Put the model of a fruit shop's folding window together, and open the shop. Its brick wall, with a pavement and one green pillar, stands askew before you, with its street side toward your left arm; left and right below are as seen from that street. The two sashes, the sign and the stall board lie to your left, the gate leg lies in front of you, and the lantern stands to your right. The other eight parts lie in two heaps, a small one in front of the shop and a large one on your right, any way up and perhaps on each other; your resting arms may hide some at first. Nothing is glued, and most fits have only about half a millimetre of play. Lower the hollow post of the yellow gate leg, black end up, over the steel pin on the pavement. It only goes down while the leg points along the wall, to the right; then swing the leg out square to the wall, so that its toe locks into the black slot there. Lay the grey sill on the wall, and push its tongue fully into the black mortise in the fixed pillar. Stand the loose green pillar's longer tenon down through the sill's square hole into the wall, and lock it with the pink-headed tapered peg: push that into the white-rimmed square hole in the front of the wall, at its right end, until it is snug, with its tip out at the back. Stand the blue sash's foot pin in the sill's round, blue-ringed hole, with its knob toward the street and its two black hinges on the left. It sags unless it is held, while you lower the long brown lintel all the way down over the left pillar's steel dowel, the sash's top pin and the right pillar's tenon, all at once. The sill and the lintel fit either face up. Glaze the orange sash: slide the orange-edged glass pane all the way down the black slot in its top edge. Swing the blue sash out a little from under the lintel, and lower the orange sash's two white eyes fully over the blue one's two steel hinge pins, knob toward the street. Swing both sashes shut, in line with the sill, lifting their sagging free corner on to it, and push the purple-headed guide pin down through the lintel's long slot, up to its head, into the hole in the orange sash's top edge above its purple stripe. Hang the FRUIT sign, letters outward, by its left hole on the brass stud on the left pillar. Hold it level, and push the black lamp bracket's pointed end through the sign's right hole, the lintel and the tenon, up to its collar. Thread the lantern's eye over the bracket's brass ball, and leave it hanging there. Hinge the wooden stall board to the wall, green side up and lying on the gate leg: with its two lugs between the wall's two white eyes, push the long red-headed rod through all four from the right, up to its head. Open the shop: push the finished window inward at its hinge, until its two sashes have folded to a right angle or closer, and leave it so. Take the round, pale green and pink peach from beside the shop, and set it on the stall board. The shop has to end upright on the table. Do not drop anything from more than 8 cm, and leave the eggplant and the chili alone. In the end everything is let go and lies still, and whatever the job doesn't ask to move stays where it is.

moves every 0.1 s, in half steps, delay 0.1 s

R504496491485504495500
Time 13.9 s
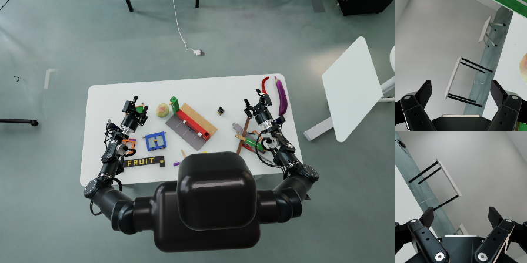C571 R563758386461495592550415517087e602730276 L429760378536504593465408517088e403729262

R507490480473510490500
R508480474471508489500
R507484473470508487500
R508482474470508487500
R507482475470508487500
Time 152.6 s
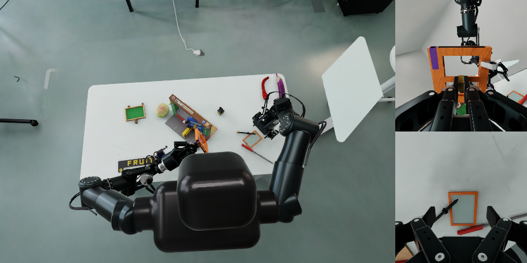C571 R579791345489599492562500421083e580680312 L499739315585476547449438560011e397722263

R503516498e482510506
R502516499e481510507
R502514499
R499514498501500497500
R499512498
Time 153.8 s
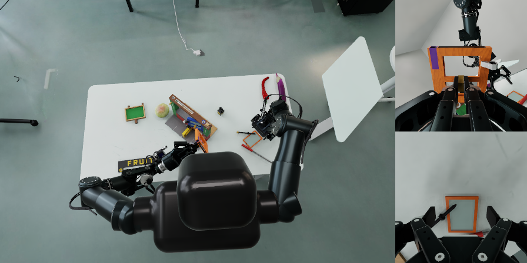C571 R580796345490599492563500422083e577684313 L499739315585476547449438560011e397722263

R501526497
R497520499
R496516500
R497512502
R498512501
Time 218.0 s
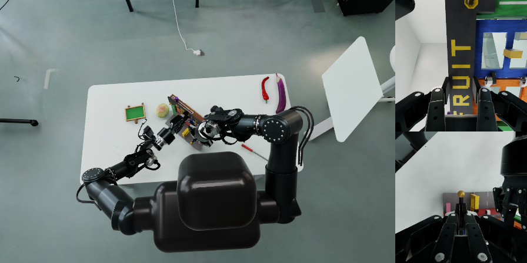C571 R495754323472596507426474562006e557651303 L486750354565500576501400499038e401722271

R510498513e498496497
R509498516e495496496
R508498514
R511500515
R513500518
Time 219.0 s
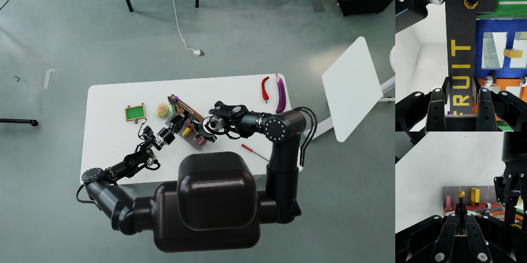C571 R499754329472596506426474562006e558651303 L486750354565499576501400499038e401722271

R506500510e491494496
R504500507
hold
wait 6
R501498502501500497514 L500500500501500502514
R501500502501500497514 L500500500501500502514
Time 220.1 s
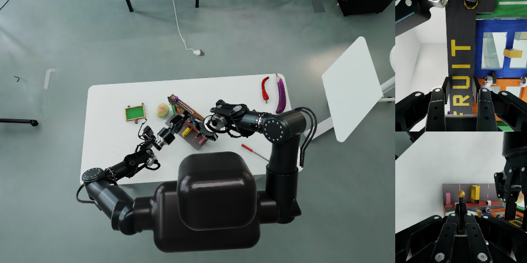C571 R500754330472596506426474562006e558650303 L486750354565499576501400499038e401722271

R499500503500500500511 L500500500500500500512
R500502496
hold
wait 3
R510474497500498500500 L479500480
R518446494 L460500458499500503500
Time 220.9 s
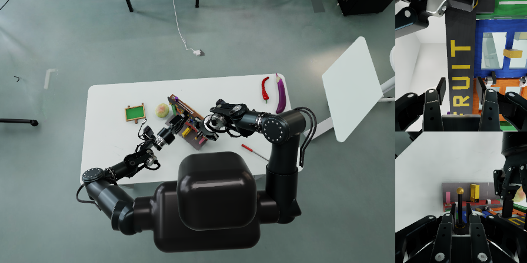C571 R501753330472596507426474562019e558649302 L485749353565499576501400498050e400721270

R522442499506490499500 L444512456495500512500
R527452494508484498500 L442516464495502515500e460468454
R532474491510476494533e503466466 L439522482492502523485e466464464
R534488492512470493533e494468466 L437530495489502529485
R537500492514468492521 L440528507489504534491
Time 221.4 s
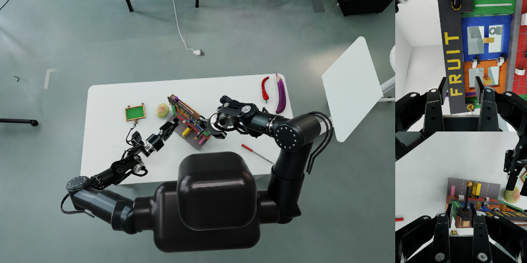C571 R508743328474596508417474548039e562641295 L472753346566511574513401503041e391713262

R535506493515466494505 L442526515489504537500
R534508494513466495500 L443526517489504537500
R534510494514466496500e506488487 L443526517489506537500
R533512497514466496500e510492490 L439526519490506538500
R534514499514466496500 L438524520491504537500
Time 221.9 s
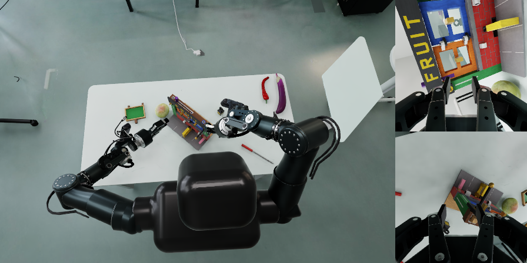C571 R517745327476596513405474515051e564638292 L458761348561540568544411513037e387702263

R532514503515466498500 L439526519490504536500
R532518503513468499500 L441528518489504537500
R530520508514468501500 L439526519489504537500
R529522511515468503500 L439524519489504537500
R530526515515468505500 L440524521489504537500
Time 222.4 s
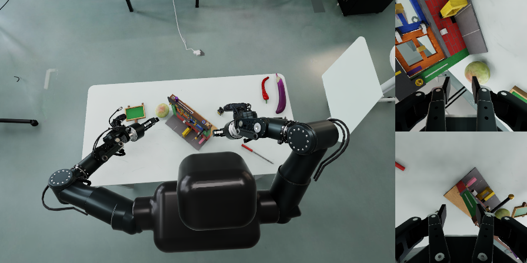C571 R525750329472594520405476479051e571640292 L443769352546566560571432519037e387696266

R527528519515468505500 L446524519490506536500
R527532526517472506500 L446526519490506536500
R524534534519472510500 L445528518488504535500
R522542543520476511500 L446526519488504535500
R520546551523478512500 L446526519489506537500
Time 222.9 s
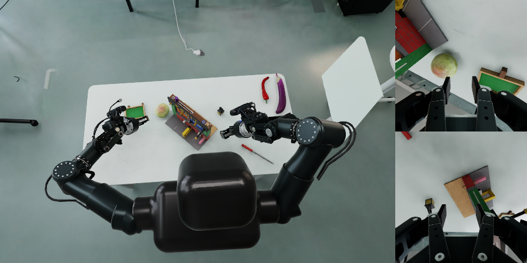C571 R531757336460588526418478448051e580648297 L428776356524583550590461521037e390694273

R516548551523484512500 L452524516489506534500
R513548555523490512500e527568531 L456522516491504528500
R510538541517492509500e522556522 L468516512494504522500
R503536542517496509500 L468516512494504522500
R499538554522498510500 L463520512491504524500
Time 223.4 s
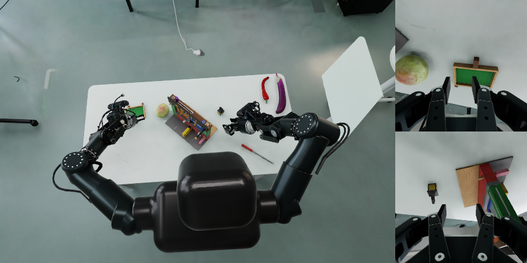C571 R534767348448578536427482434051e585661304 L418781359505590542597486520037e395695280

R500542548519498510500 L465518511492502523500
R498542549519502510500 L483508507496502514500
R495542556523504508500 L497502502e509488511
R495540547522504506500 Le505484509
R494542545519506505500
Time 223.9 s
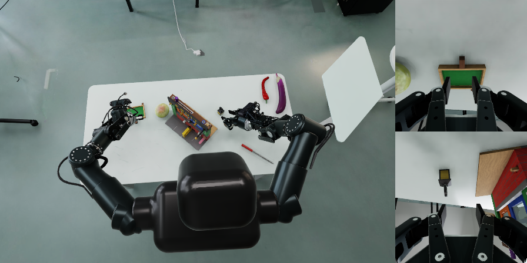C571 R534776363442564551428490431051e585677310 L412785361493592538598500518037e399695285

R494540545519506505500e499576503
R493534536515506503500e503566498
R497530527510506501500
R493526520508502502500
R494524517505502501500 Le504486507
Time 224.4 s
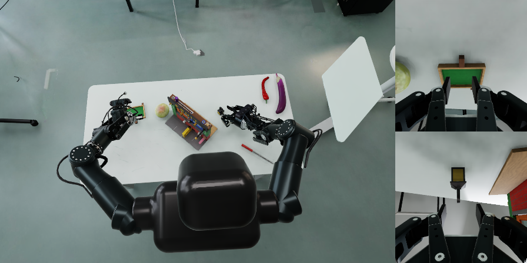C571 R532785374444553564425499434051e583694311 L411784361492592538598501518037e400694286

R494520513503502501500 Le505484509
R493514508e505528493 L499496503
R494514506e511526491 L501500502
R501514506
R500514507503502501500
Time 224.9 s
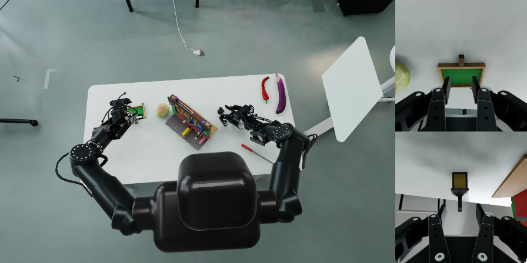C571 R531789377444551565424500435051e583701310 L411784361492592538598501518037e400692287

R493514504
R495510503
R497504502 Le504488507
Le504488507
hold
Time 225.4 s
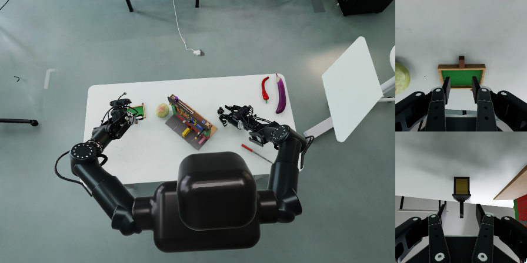C571 R531791378444550566424501435051e582704309 L411785361492592538598501518037e400691287

hold
hold
hold
hold
hold
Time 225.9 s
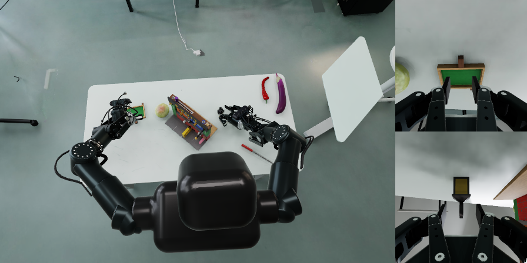C571 R530791378444550566424501435051e582704309 L411785361492592538598501518037e401691288

hold
hold
R498512504
R494520506
R493522504
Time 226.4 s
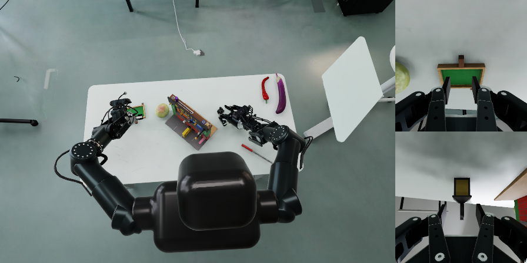C571 R530793379444550566424501435051e581706309 L411785361492592538598501518037e401691288

R493518504
R496516505
R496516505
R496514505
R495514503e501522490
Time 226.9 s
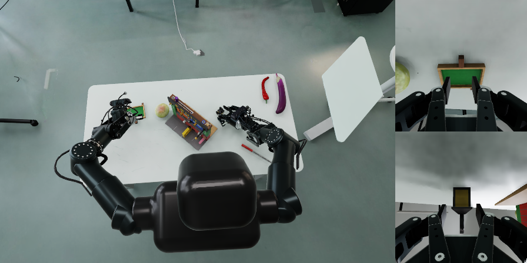C571 R529797380444550566424501435051e578711308 L411785361492592538598501518036e401691288

R497510502e504518491
R503506501500502500460
R503502501500500500460
R500500500500500500461
R500500500500500500471
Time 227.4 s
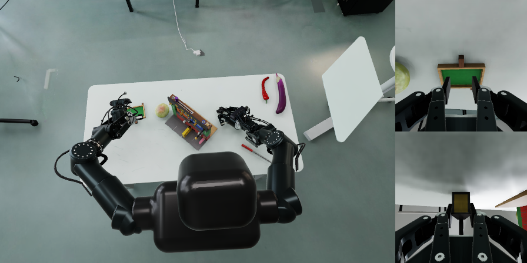C571 R528798380444550566424500435030e578714307 L411785361492592538598501518036e401691288

R499500498500500500471
R499500498500500500471
hold
hold
hold
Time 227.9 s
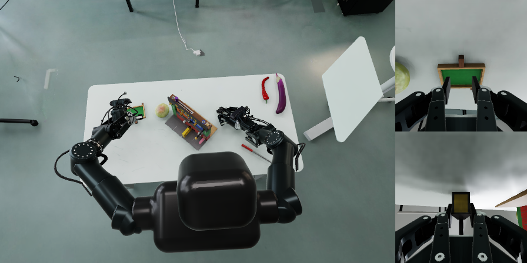C571 R528798380444550566424500435030e579712307 L411785361492592538598501518036e401691288

hold
R501472495
R502446492498498501490
R506426478499496505490
R510426462498494508490
R512430437494492510490
R513432426494492513490
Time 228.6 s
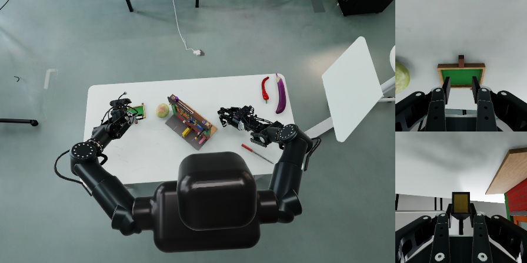C571 R529785372439549562427495432030e588699308 L411785361492592538598501518036e401691288

R511434415494492513490e578454459
R510436413494492513490e581464449
R508436414495492515490
R503440413494490513490
R495448424496492509490
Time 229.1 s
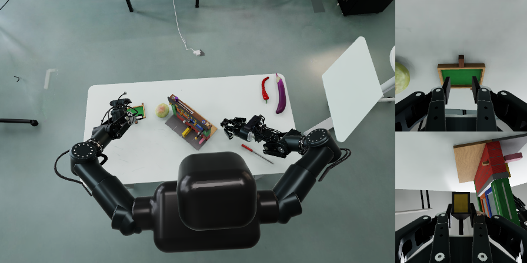C571 R530769349428545553435483426030e604688298 L411785361492592538598501518036e401691288

R492458438498494508490e538486457
R489462442498494508490e538494457
R484468444500496504490
R472472444501494502490
R466474446501494502490
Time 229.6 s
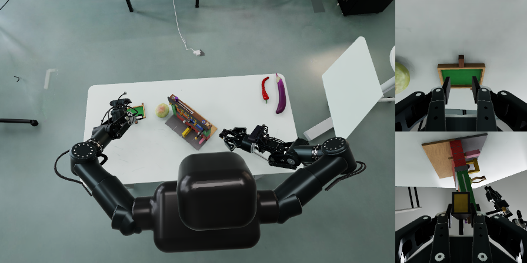C571 R526760332422542547441479422030e612684290 L411785361492592538598501518036e401691288

R457482453502494499490
R444490459504494495490e491520512
R442492464504494495490e488526519
R439500470504496495490
R431510480507496492490
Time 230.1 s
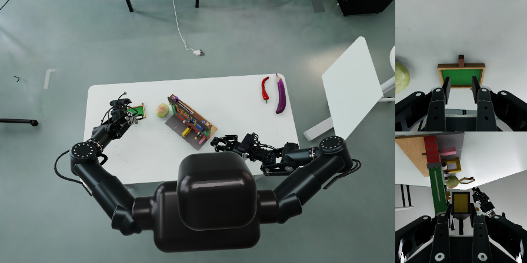C571 R514757322422543545444484419030e610686293 L411785361492592538598501518036e401691288

R433510481507494492490
R436510486507494492490
R443512494507498492490
R449512495505498493490e460540523
R469508495e483532507
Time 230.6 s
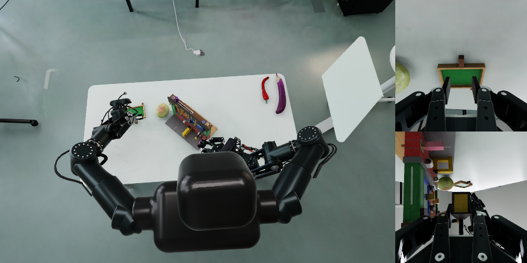C571 R500760320425547547444495417030e598694304 L411785361492592538598501518036e401691288

R478506501501500497490
R479508508502500496490
R476506507502500496490
R481504507
R486500504502500499490e498522497
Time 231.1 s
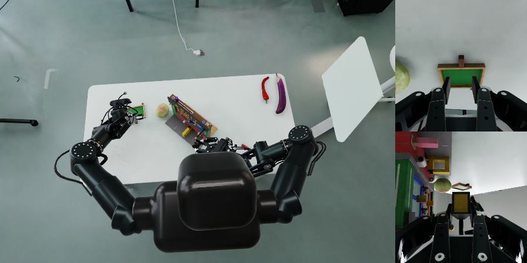C571 R495762320427549547444498417030e592698306 L411785361492592538598501518036e401691288

R491500508e505522493
R493502511499500498490
R492500514
R489496513502500499490
R493498508e501516495
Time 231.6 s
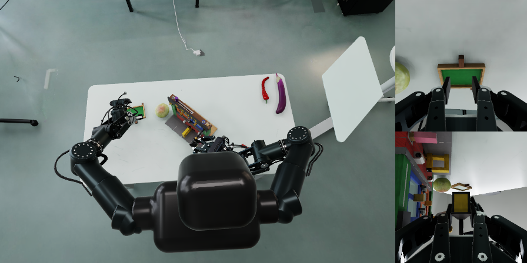C571 R492762322427550547445499416030e592701306 L411785361492592538598501518036e401691288

R498500504e505516493
hold
hold
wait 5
R501498506502504499490
R504498511502506499490
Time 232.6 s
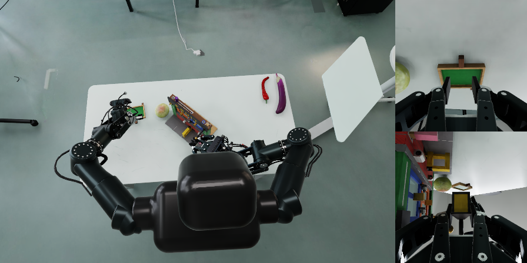C571 R491762324428550548444500417030e592703305 L411785361492592538598501518036e401691288

R505498509500506500490
R509500508498506501490e519532477
R513502511498508501490
R513502511498508501490
R510500510500506500490
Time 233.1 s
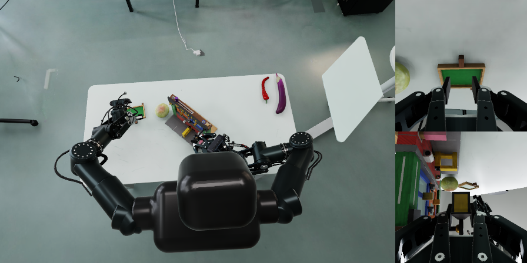C571 R493761327431550552440500420030e595707302 L411785361492592538598501518036e401691288

R510500510499506498490e516532475
R507502505e510528478
R507502505498504501490
R508502507500506500490
R507500508
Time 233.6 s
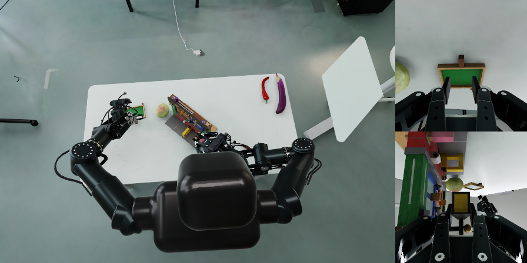C571 R496761329434550556436501423030e597712298 L411785361492592538598501518036e401691288

R504508502e502510492
R501510502
R503508501
R502504499
hold
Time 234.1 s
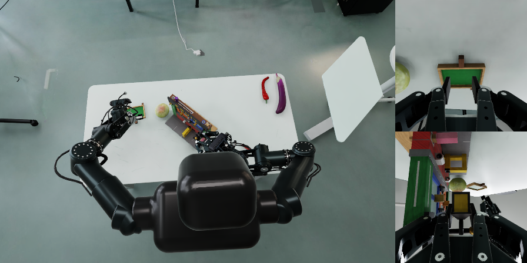C571 R496762330434550557435501424030e598715295 L411785361492592538598501518036e401691288

hold
R500502500500502500514
R500502500500502500511
R499502498500500500508
Re502510492
Re502510492
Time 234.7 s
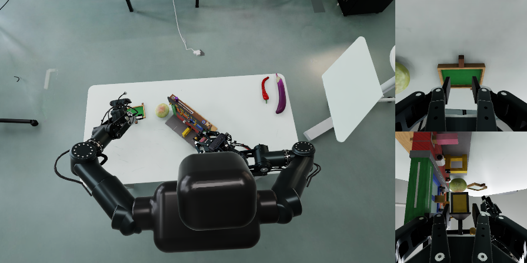C571 R497763330435550557435501424040e598715295 L411785361492592538598501518036e401691288

hold
hold
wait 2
R519486485 L501514502
R538472469 L500530504
R555468475498496492500 L498536501
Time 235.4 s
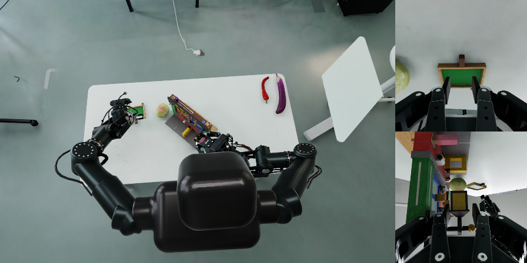C571 R499761328434550557435500424040e601715293 L411786362492592538598501518036e401691288

R566470487496492486500 L497532499
R553474500500494488500e546456471 L498522501
R556478509500492484492e540454473 L500518500
R563478510495490480492 L498518501
R568472518499492478495 L497520499
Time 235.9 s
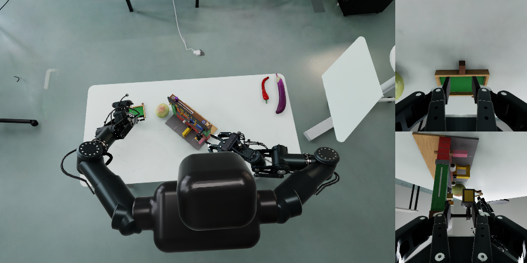C571 R513755325437560549441505419035e612703286 L411792362493592538598501518036e404695290

R568470518499492478500 L499512498
R571472519499492478500 L499506498
R573472523499494478500
R573476523497496474500
R572478525497496474500
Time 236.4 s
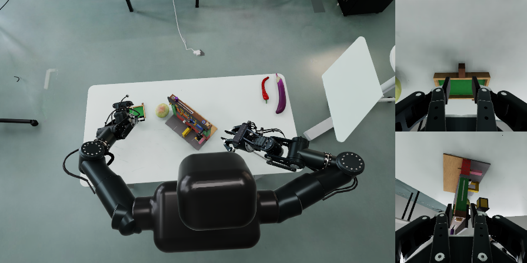C571 R530749328447574542450513414033e618687280 L411794363492592538598501518036e404697290

R561480525499498478500
R562492531497500474500
R563502533494500469500
R543502526497502479500
R528518528496504481500e480486533
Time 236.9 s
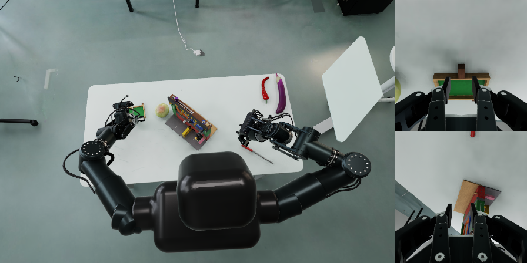C571 R546747334466586537455520413033e618681281 L411794362492592538598501518036e404697290

R533540537492508474500e467486551
R522530534495506480500
R507534528497506483500
R505544529495508484500
R502542527496506486500
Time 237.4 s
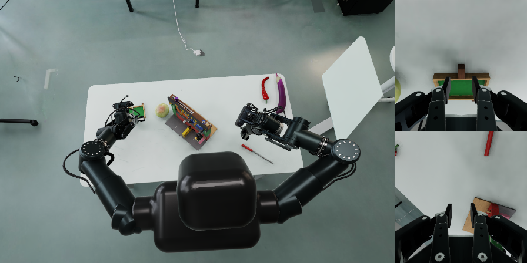C571 R552755342483592535453524415033e612680290 L411794362492592538598501518036e404697290

R502532520497506490500
R498526513497506495500
R498522513499504494500e475486521
R498522508497504495500e474478519
R500512512
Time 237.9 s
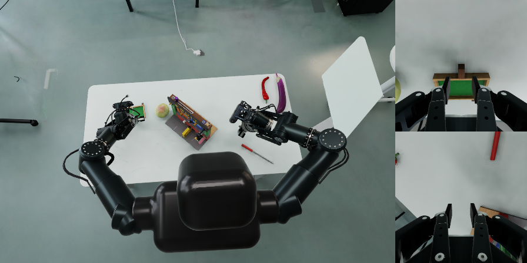C571 R552764347493594533450525417033e604680298 L411794362492592538598501518036e405697290

R499510510501502497500
R500512507 Le503492505
R500514504498502497500e477480513 Le503492505
R500514504e472474516 L500496504
R500504507501502497500
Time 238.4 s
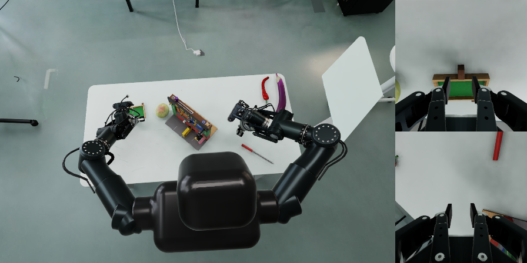C571 R552767349496594533449526418033e600678301 L411794362492592538598501518036e405696291

hold
hold
hold
hold
hold
